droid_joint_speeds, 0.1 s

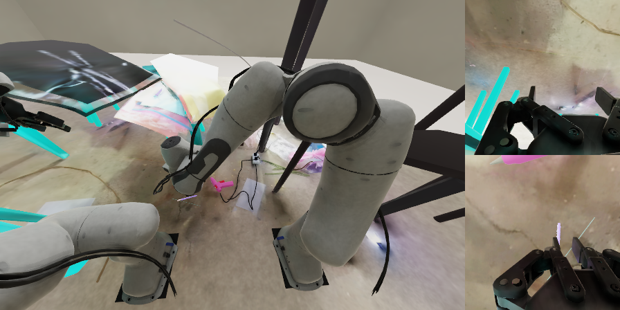R joints 35 21 28 -128 -17 146 -30, 238 180 61, -1 -1 -100, -97 -25 1, 25. L joints 4 -36 43 -137 5 129 43, 350 651 376, 46 0 -89, 2 100 1, 88. Camera -106 2 697, 69 -6 -72, -5 -100 3

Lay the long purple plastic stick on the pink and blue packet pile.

[0.06, 0.10, -0.06, 0.04, -0.07, 0.06, 0.06, 0.71, 0.00, 0.00, 0.00, 0.00, 0.00, 0.00, 0.00, 0.00]
